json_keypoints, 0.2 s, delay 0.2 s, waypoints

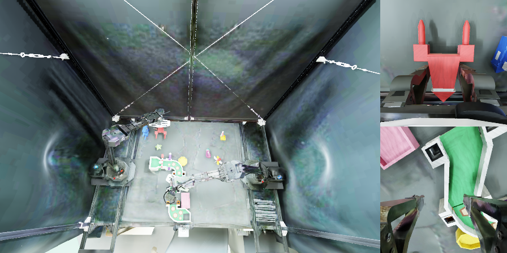R -64 44 60, 13 -9 -99, 45 89 -2, 49. L 329 214 44, 8 0 -100, 0 100 0, 41. Camera -234 9 1226, 45 -1 -90, 2 -100 2
{"right": {"points": [-79.9, 55.0, 178.8, -79.6, 13.4, 61.0, -48.6, 74.9, 59.6]}, "left": {"points": [319.2, 213.8, 164.0, 328.8, 244.7, 44.5, 329.1, 183.9, 44.2]}}

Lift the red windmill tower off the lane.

{"right": {"points": [-83.8, 55.8, 191.6, -84.1, 17.6, 72.5, -53.0, 80.5, 73.0]}, "left": {"points": [320.3, 212.1, 158.9, 329.4, 222.2, 39.3, 329.5, 202.2, 39.3]}}
